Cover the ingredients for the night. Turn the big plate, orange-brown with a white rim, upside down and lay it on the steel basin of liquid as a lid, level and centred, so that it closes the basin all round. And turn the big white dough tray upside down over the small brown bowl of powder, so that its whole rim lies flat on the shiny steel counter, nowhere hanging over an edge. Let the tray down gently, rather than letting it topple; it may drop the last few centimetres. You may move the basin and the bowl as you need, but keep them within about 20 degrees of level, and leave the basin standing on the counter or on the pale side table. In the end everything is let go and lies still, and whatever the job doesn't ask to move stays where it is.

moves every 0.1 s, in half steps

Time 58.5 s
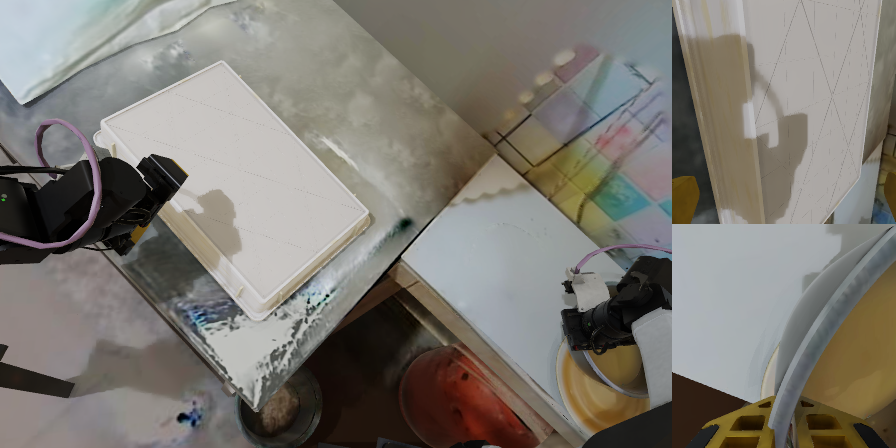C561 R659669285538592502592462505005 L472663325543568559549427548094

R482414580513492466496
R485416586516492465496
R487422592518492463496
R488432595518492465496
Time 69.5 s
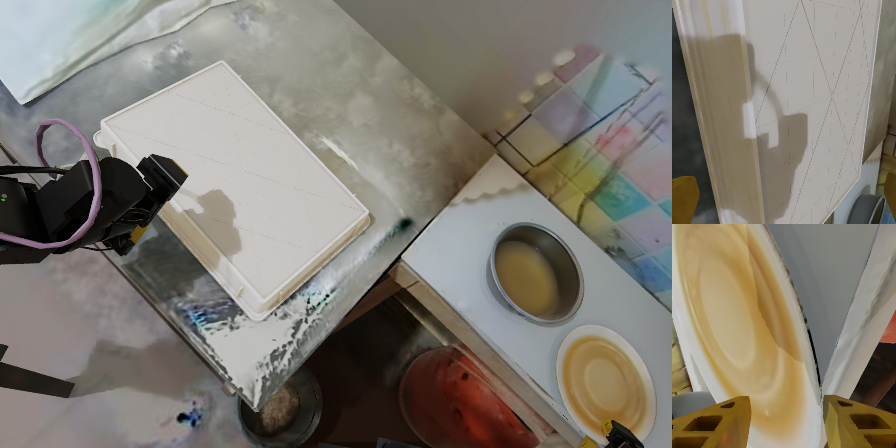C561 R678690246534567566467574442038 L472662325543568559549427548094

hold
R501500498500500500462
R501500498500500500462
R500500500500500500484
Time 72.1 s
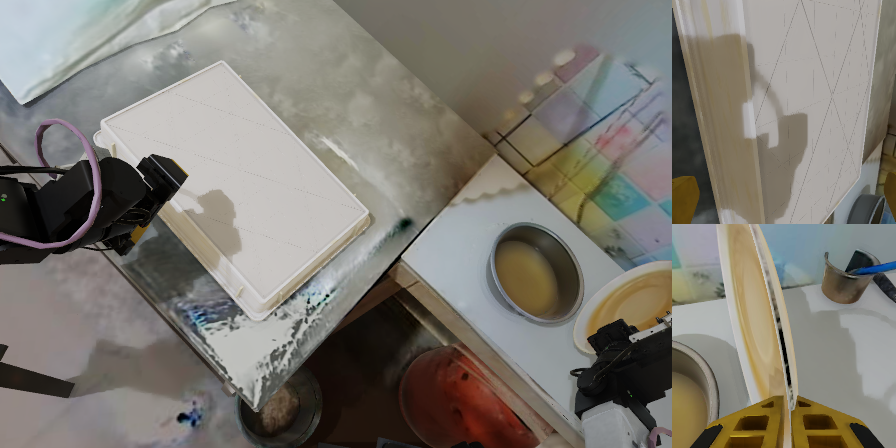C561 R668648281582542539549483415002 L472662325543568559549427548094

R468396538457510416498
R458400541458510419498
R450408543459510423498
R440414543460510427498
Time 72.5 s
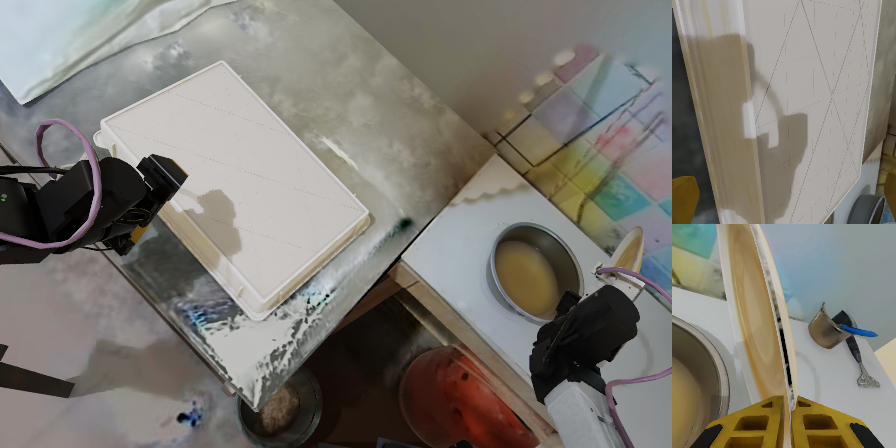C561 R656646293589527537545441433002 L472662325543568559549427548094

R432418541459510432498
R424422543461510437498
R420426544463508441498
R423440539462506445498
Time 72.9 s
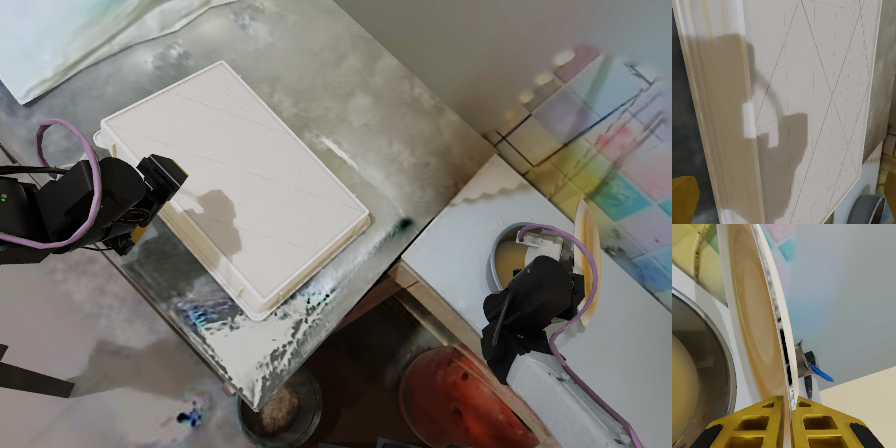C561 R640645305591513539528411463002 L472662325543568559549427548094

R429450537461506450498
R452462522468508458498
R471470509473508465498
R495472495483510473498
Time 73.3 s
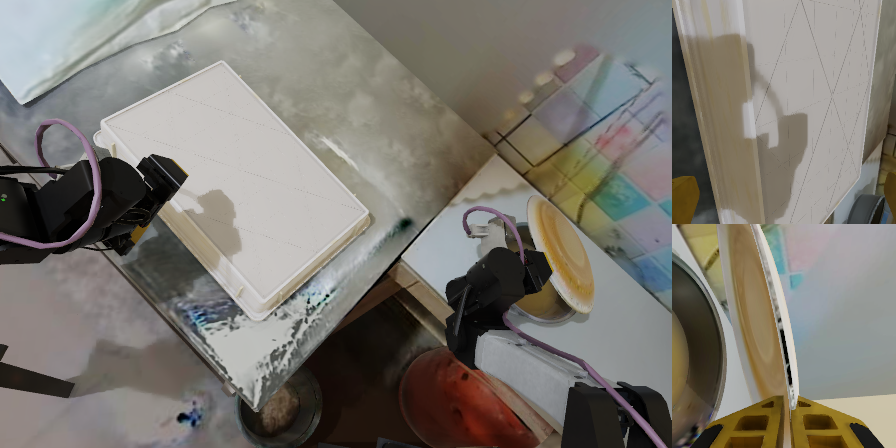C561 R631648311591505541509401493002 L472662325543568559549427548094

R507476486491508478498
R508490484501506487498
R507500488511506493498
R506502492518506496498
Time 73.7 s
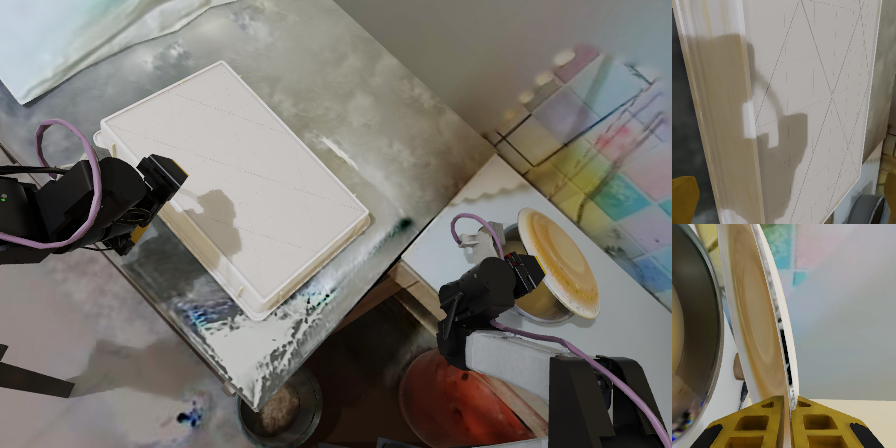C561 R631652310592503539501400505002 L472662325543568559549427548094

R507504494520504499498
R506496492518504500498
R506494492513504501498
R506496492508504500498
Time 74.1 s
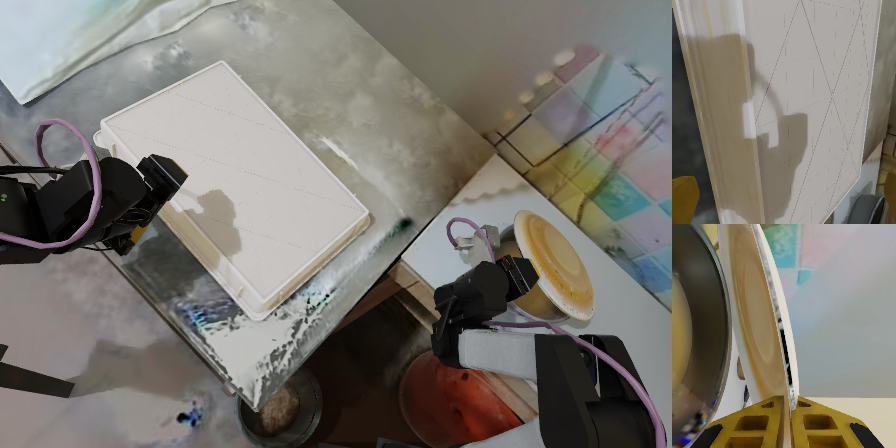C561 R631655310592502539501400503002 L472662325543568559549427548094

R506498492504502499498
R506500492
R506500492502502500498
R505500495
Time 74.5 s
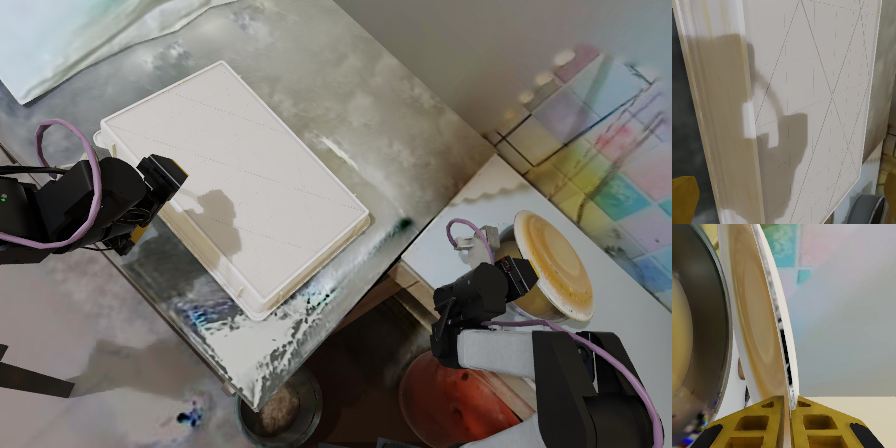C561 R631655310592501539501400502002 L472662325543568559549427548094

R505500495
R505500495
R505498495
R507498494
R505498495
R505498495
R505498495
R507498494
R505498495
R505498495
R505498495
R505498495
R500504498499502502508
R494510501
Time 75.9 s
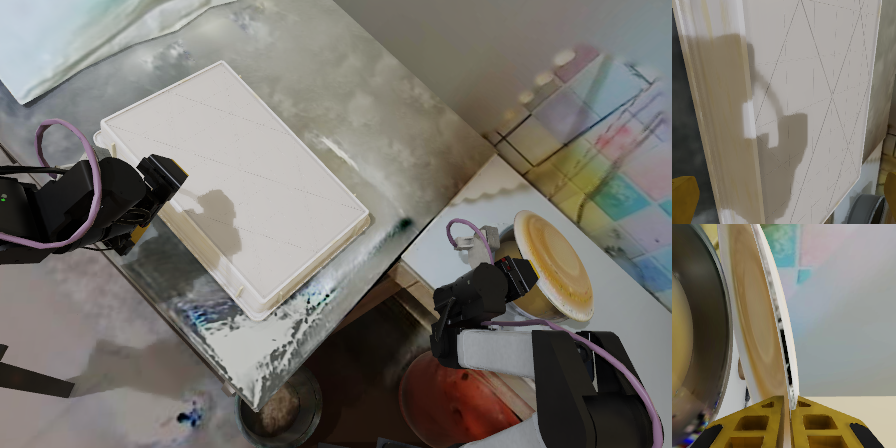C561 R631656310592501539501400502002 L472662325543568559549427548094

R490528500497502507500
R485540497496502509500
R483556496495502514500
R482566494493502516508
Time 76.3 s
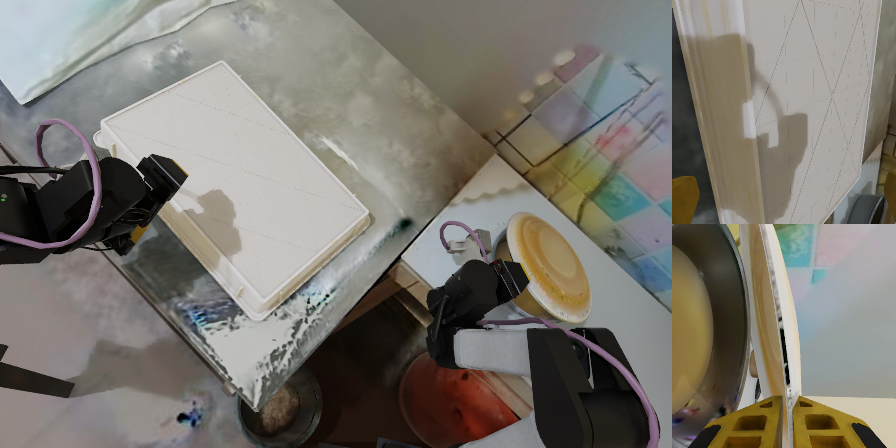C561 R629660309592505539504400504003 L472662325543568559549427548094

R485572495493502516500
R488574495492502516508
R493566497493502514500
R495558497495502514508
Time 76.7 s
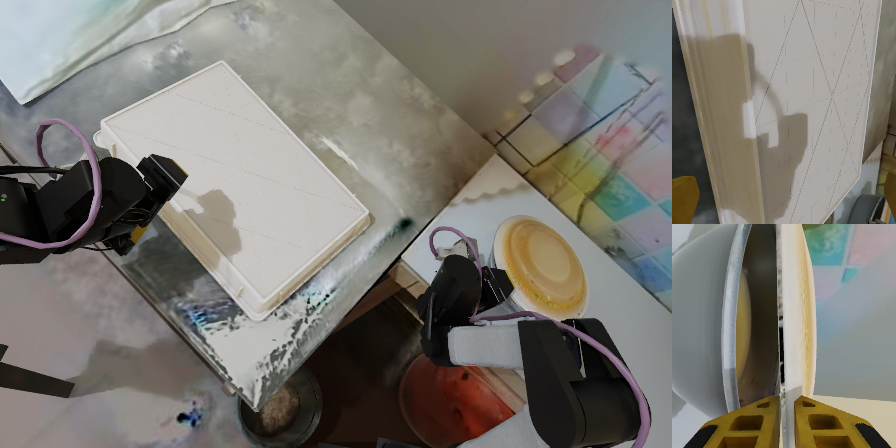C561 R628671308592514537512401507006 L472662325543568559549427548094

R498544499496502511500
R498536500496500509500
R496524501495498505508
R497518503495498505500
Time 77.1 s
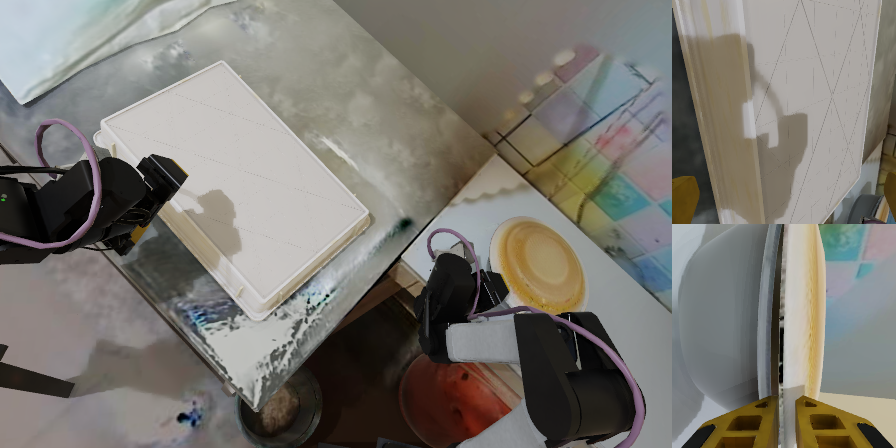C561 R628674308592517536515401507007 L472662325543568559549427548094

R497514503
R497510503
R497508505
R497508505
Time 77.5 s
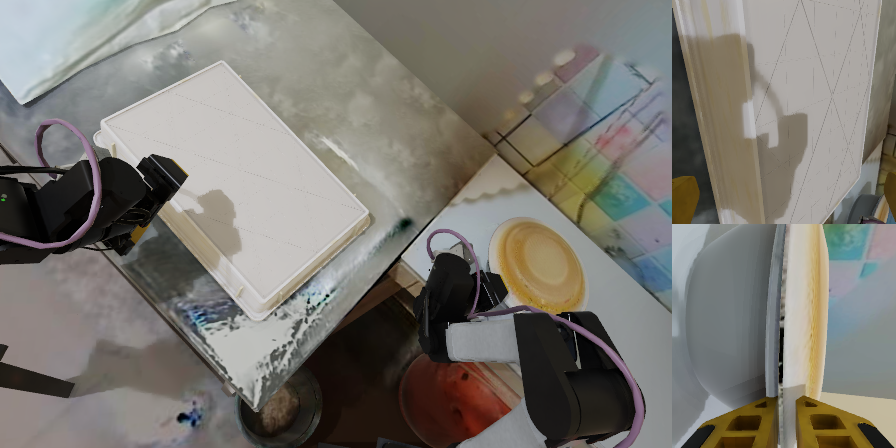C561 R628675308592518536516402508008 L472662325543568559549427548094

R497506505
R497506505
R497506505
R497506505
R497506505
R497506505
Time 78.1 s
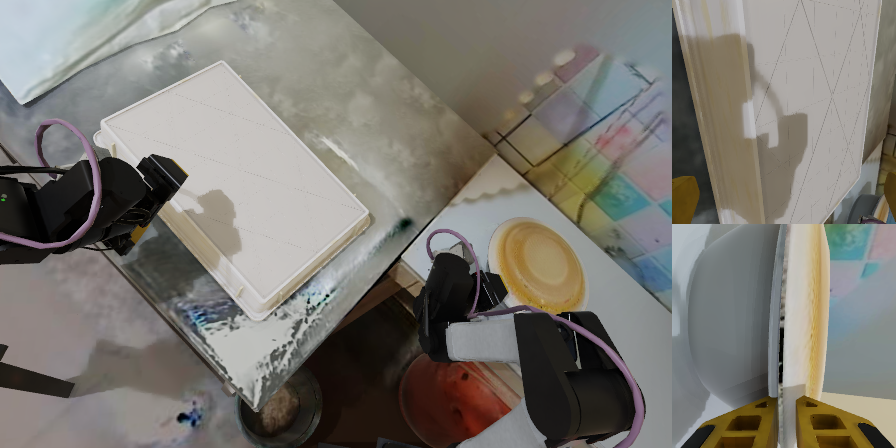C561 R628676308592518536516402508008 L472662325543568559549427548094

R497504505
R497502505
R499502502
hold
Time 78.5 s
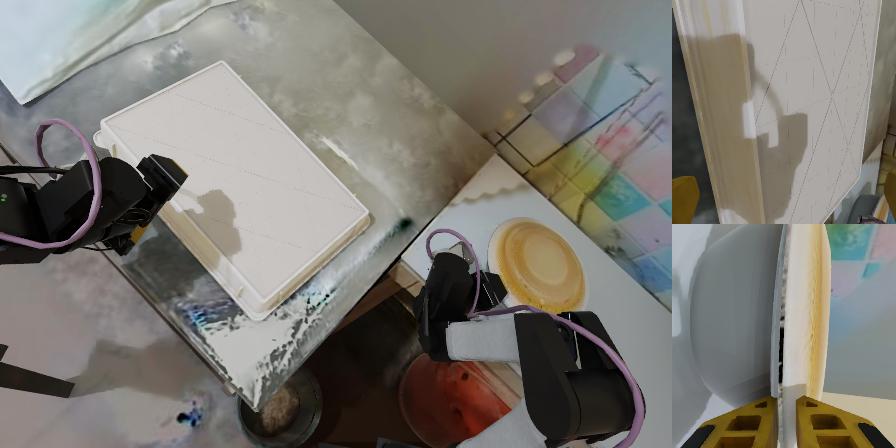C561 R628676308592518535516402508008 L472662325543568559549427548094

hold
R499500502
R499500502
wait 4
R499506502
R499510502
R499512502500498500514
R499514502
R500504500501500498512
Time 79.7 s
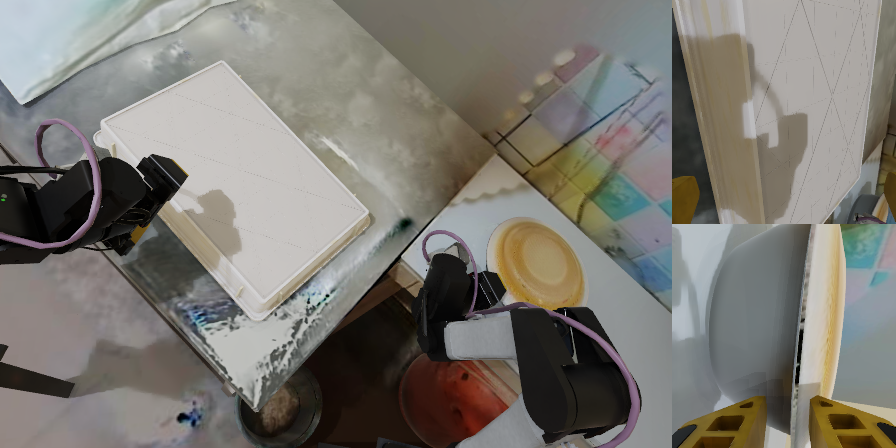C561 R627678309590521538517402512022 L472662325543568559549427548094

R501492498506504499500
R499486496506504501521
R496482493506506501519
R483474490509506504521
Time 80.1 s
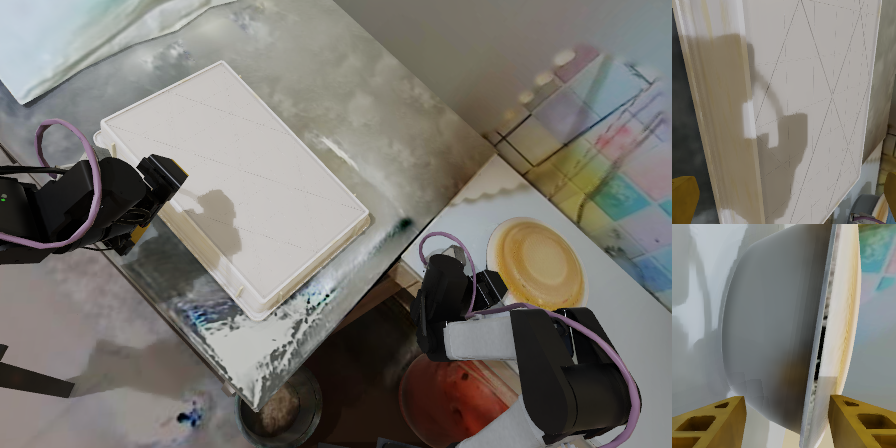C561 R626680308590523538518403517043 L472662325543568559549427548094

R473466488512506507512
R457460483511508512506
R449460475510510514500
R450460464507512511500
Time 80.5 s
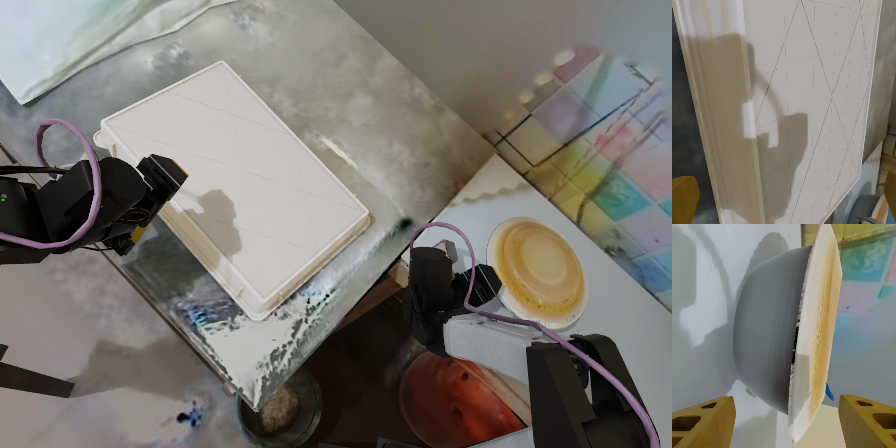C561 R617676308586530541526405516054 L472662325543568559549427548094

R458460454503514505500
R474462453502514500500
R486458460503514497500
R499458471507512494500
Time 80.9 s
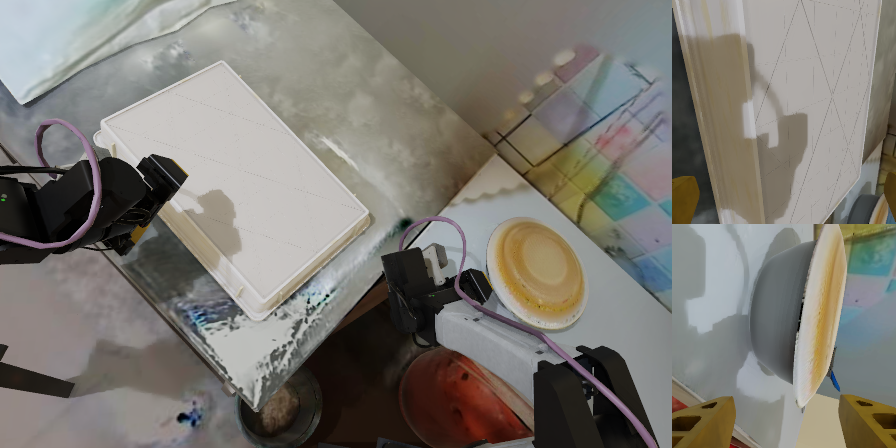C561 R610673303586536537531407520054 L472662325543568559549427548094

R505460485511510493500
R507464494513508495500
R506466501515506494500
R503466505517504494500
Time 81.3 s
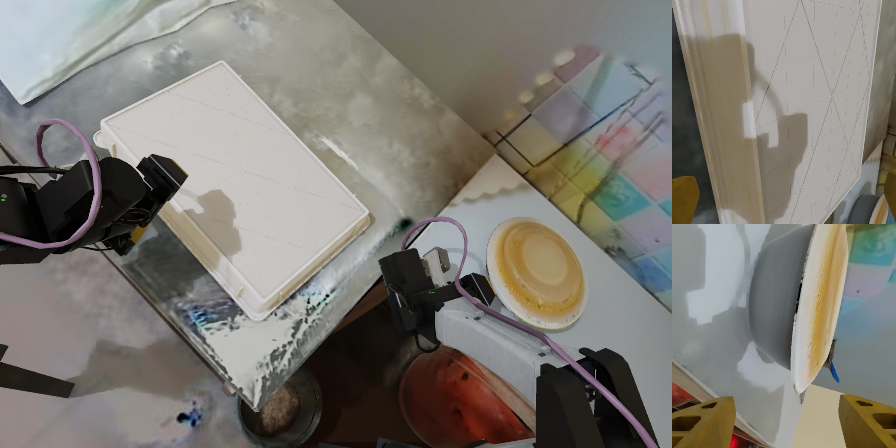C561 R611673301587537534531407521054 L472662325543568559549427548094

R502468510517504494500
R502468510517504494500
R503468512517502494500
R503470512517502494500
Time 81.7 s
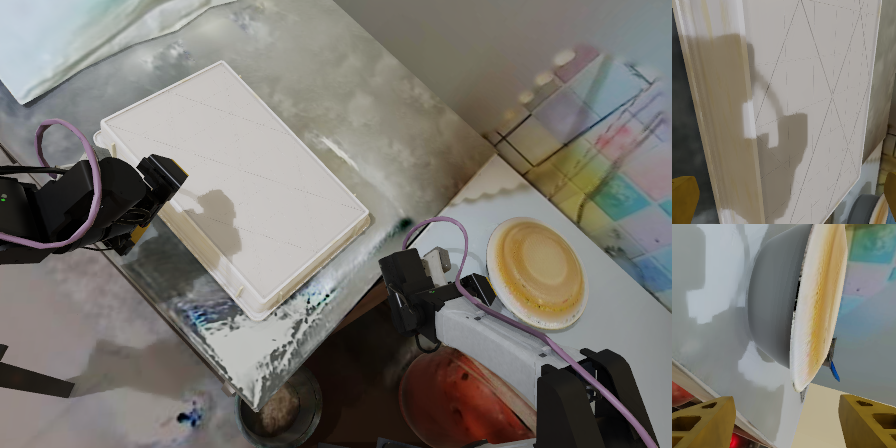C561 R611672301587537534531407520054 L472662325543568559549427548094

R503470512517502494500
R502470510515502494500
R502470510515502494500
R502470510515502494500
R502470510515502494500
R502470510515502494500
R502472510515502492500
R502478510513502493500
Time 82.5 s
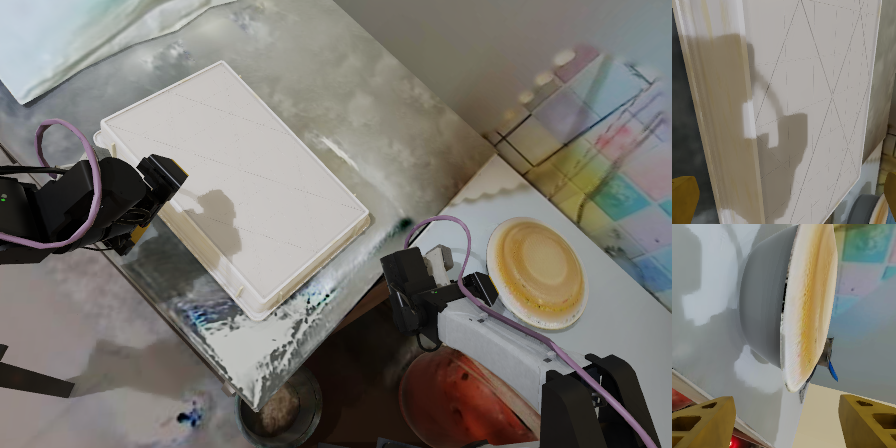C561 R611670301587535535531406517054 L472662325543568559549427548094

R502486508509502496500
R501490506507502496500
R501490506507502496500
R501492504505502497500
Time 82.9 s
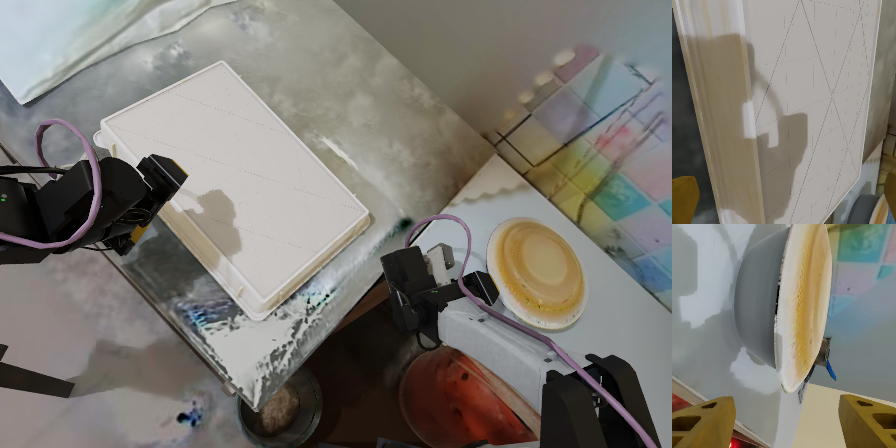C561 R611669302587534535530406515054 L472662325543568559549427548094

R501492504505500497500
R501494504
R501494504
R500494502
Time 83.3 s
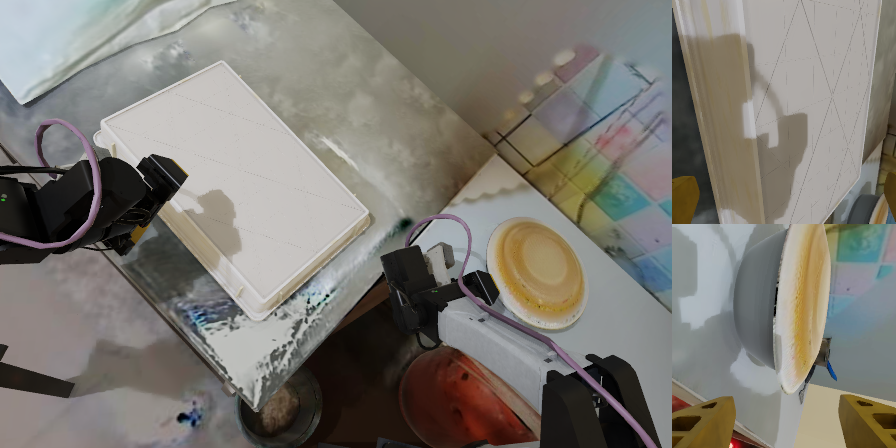C561 R611669302587534535530406514054 L472662325543568559549427548094

R502494500
R502494500
R502494500
R502496500
R502496500
R502496500
R502496500
R502496500
R502496500
R502496500
hold
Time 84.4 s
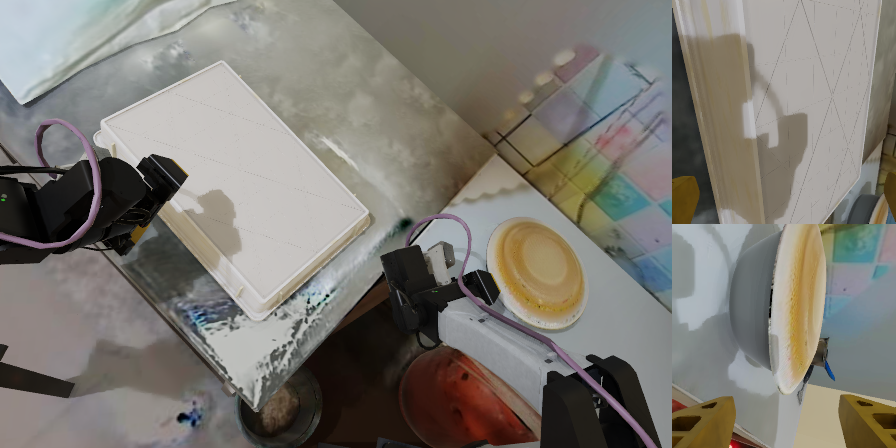C561 R611669302588532536530405513054 L472662325543568559549427548094

hold
hold
hold
hold
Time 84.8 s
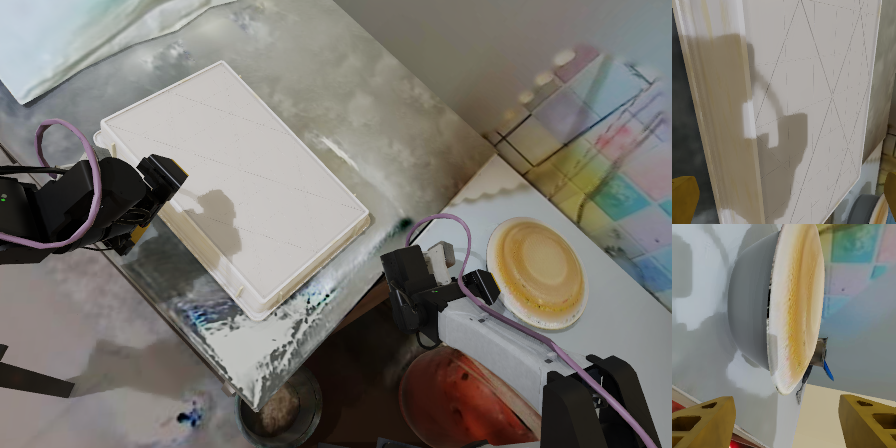C561 R611668302588532536529405513054 L472662325543568559549427548094

hold
hold
hold
hold
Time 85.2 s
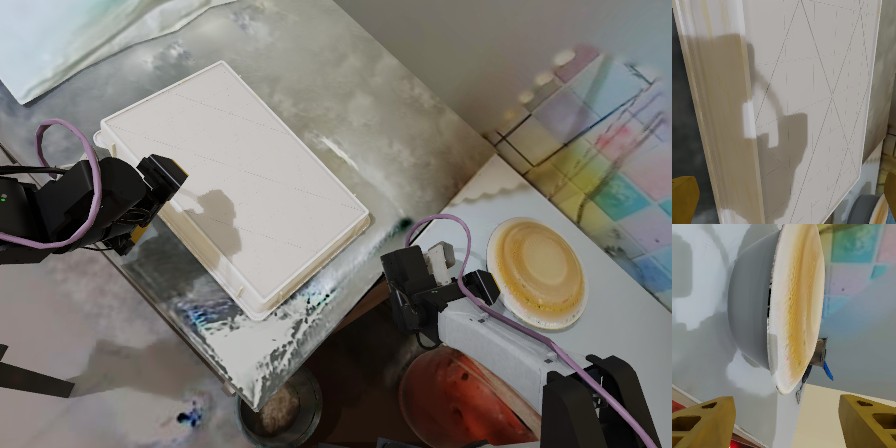C561 R611668302588532536529405514054 L472662325543568559549427548094

done
